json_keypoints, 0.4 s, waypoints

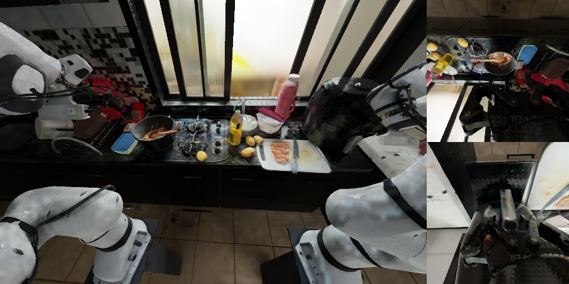R 507 -729 158, 43 1 -90, 0 100 1, 68. L 353 445 414, 51 -1 -86, -3 100 -3, 87. Camera -107 -5 717, 70 7 -71, 6 -100 -4
{"right": {"points": [454.6, -729.7, 266.2, 506.7, -772.9, 157.8, 506.8, -685.1, 158.4]}, "left": {"points": [291.8, 446.7, 516.9, 351.2, 498.9, 411.9, 354.3, 391.6, 415.3]}}

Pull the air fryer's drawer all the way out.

{"right": {"points": [460.8, -729.2, 255.0, 512.9, -770.8, 146.8, 513.1, -687.3, 147.0]}}
